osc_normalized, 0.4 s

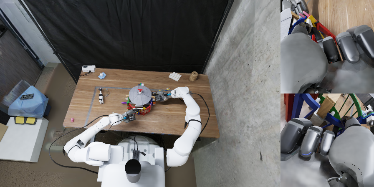R 615 -86 130, -19 98 0, 0 0 100, 10, tips -67 -153 227, -66 -170 227, -31 -138 134, -12 -143 127, 7 -146 125. L 431 23 163, 36 -93 2, 1 -2 -100, 12, tips -48 159 217, -49 180 218, -18 147 127, 0 153 117, 17 159 112. Camera -125 -11 1378, 51 2 -86, 5 -100 1

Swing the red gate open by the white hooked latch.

[0.003, 0.001, 0.006, 0.000, 0.000, 0.000, 1.00, 0.000, 0.000, 0.000, 0.000, 0.000, 0.000, 0.000, 0.000, 0.000, 0.000, 0.000, 0.000, 0.000, 0.000, 0.000, -0.146, 0.128, 0.010, 0.002, 0.003, -0.314, 0.83, 0.000, 0.000, 0.000, 0.000, 0.000, 0.000, 0.000, 0.000, 0.000, 0.000, 0.000, 0.000, 0.000, 0.000, 0.000]
